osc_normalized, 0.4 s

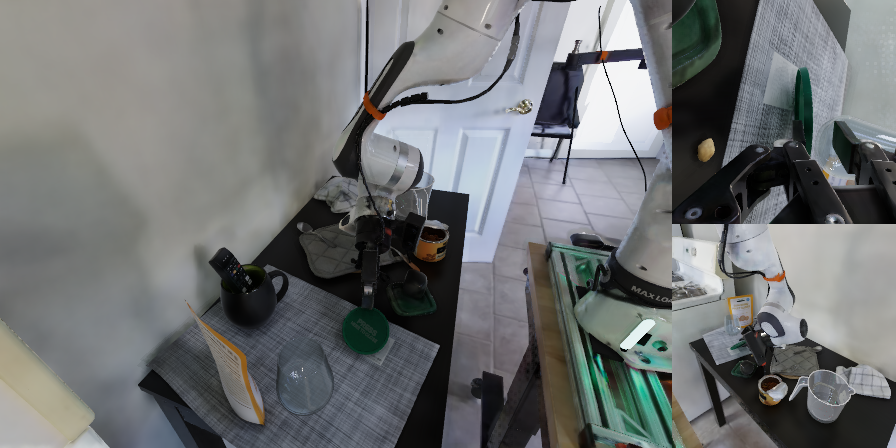R 437 149 59, -21 83 -51, -12 50 86, 24. Camera 309 569 530, 34 -76 -55, -92 -39 -3

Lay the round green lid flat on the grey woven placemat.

[0.016, -0.067, 0.020, 0.000, -0.004, 0.000, 0.34]
